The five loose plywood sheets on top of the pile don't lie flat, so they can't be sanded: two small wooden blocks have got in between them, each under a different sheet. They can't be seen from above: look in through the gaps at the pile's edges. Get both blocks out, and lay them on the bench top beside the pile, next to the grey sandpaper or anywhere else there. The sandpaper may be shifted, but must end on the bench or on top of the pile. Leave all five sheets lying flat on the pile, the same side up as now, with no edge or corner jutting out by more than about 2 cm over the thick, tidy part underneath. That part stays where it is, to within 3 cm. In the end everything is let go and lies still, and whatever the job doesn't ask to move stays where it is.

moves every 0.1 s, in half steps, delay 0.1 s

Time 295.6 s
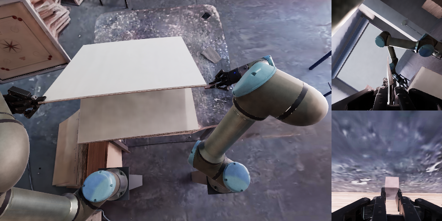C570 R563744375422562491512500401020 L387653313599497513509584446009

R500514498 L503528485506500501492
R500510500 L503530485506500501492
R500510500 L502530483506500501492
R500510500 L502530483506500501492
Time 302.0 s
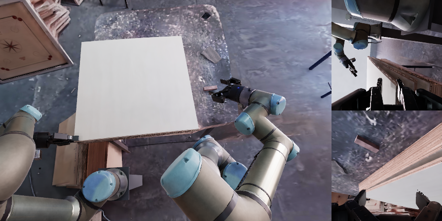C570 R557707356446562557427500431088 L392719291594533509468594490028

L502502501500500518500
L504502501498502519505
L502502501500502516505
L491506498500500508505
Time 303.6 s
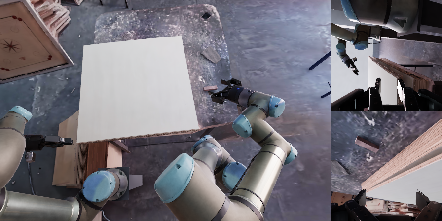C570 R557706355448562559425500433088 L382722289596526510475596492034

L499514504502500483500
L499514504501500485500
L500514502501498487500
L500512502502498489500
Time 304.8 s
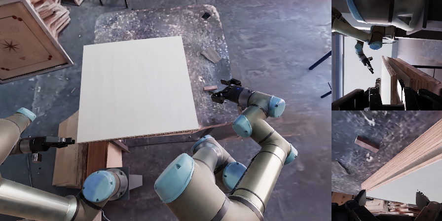C570 R557706355448562559425500433088 L382727290599505511495600495034

L500508502500500492500
L500508502501500494500
L500508502501500494500
L500508502501500494500
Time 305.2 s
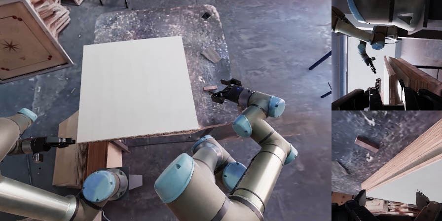C570 R557706355448562559425500433088 L382727290599501511499600495034

L500508502501498494500
L501508504501498494500
L500506502
L500504502
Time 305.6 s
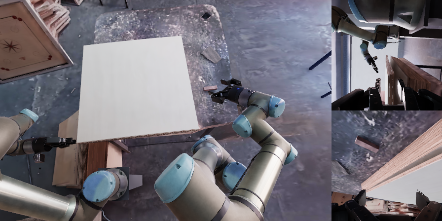C570 R557706355448562559425500433088 L382728290599498512503600495034

hold
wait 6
L513500501
L523498503
L531496503
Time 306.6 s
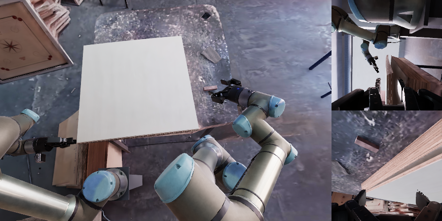C570 R557706355448562559425500433088 L383729291599497512504600495034

L530496503
L531498503
L532498505
L523498503
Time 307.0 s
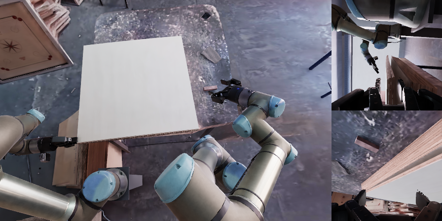C570 R557706355448562559425500433088 L389729291599497512504600495034

L517498502
L515498501
L511498502502500500467
L504498501502500500467
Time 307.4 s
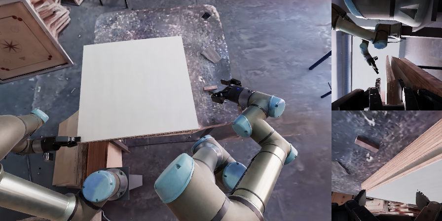C570 R557706355448562559425500433088 L392728292599497512504600495031

L500498500500500500470
L500500500500500500485
L500500500500500500485
L500500500500500500485
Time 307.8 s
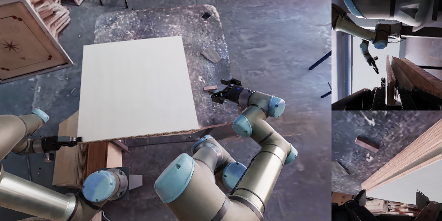C570 R557706355448562559425500433088 L392728292599497512504600496016

hold
hold
hold
hold
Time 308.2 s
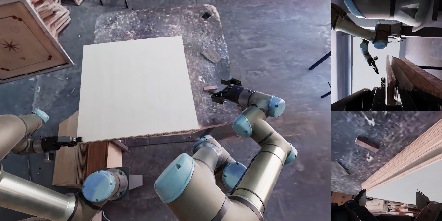C570 R557706355448562559425500433088 L392728292599497512504600495016

L499468502494500499490
L497438505487502499490
L496404509483502498490
L497400513481500498490
L496390517479500497490
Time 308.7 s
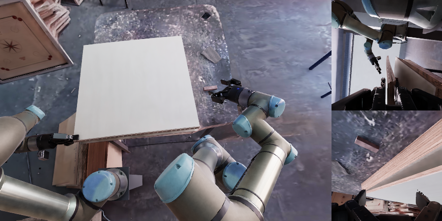C570 R557706355448562559425500433088 L392717293599497512505599488016

L497386521479500497490
L494382528479502497490
L495380532477500497490
L493380539475500498490
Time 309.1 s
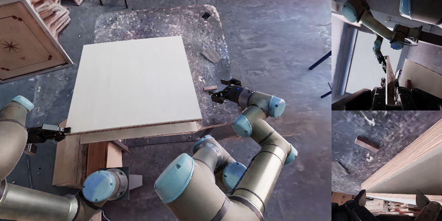C570 R557706355448562559425500433088 L391697297599496512507596474016

L493380543477500497490
L492384545477500499490
L492388547477500497490
L493396549479500499490
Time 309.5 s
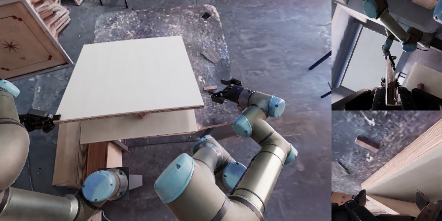C570 R557706355448562559425500433088 L389675305599497513508591460016

L493402549481502496490
L494414546483500498490
L494422545483500498490
L496454528489500498490
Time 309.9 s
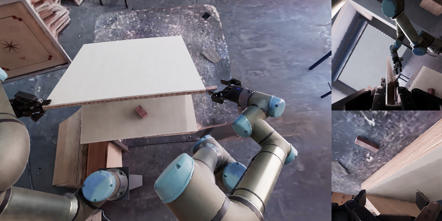C570 R557706355448562559425500433088 L388658314599497513509586449016

L499480513
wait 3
R498502500
R490508500498498499500
R476516502495496497500
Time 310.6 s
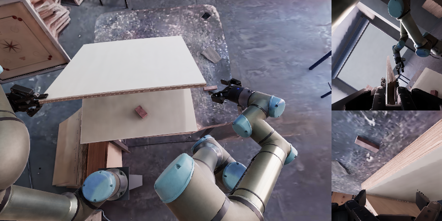C570 R556706356448562559425500433088 L388654316599497513510584447016

R462524503491494496500
R449530502488492494500
R439534502488490493500
R426538501489490490500
